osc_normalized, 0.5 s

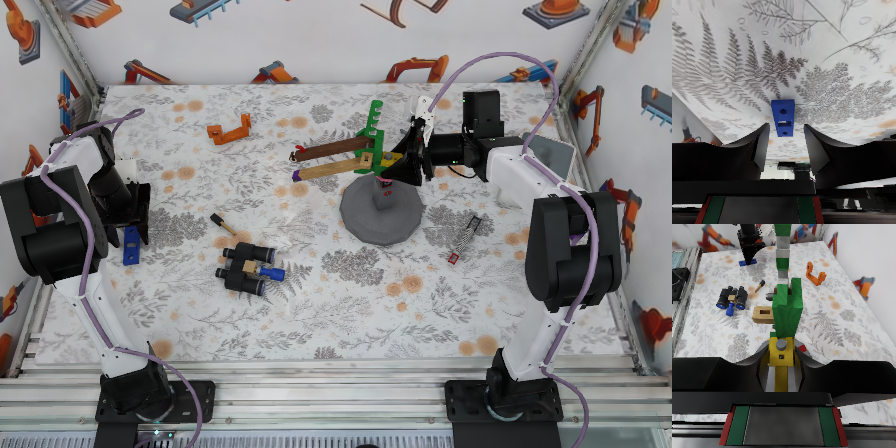R 405 -110 164, 18 94 -29, 98 -19 0, 34. L 322 410 23, -1 0 -100, 14 -99 0, 54. Camera -177 -3 948, 50 -1 -87, 0 -100 1

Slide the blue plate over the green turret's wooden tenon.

[0.000, 0.000, 0.000, 0.000, 0.000, 0.000, 1.00, 0.002, 0.000, -0.001, 0.000, 0.000, 0.000, -0.19]
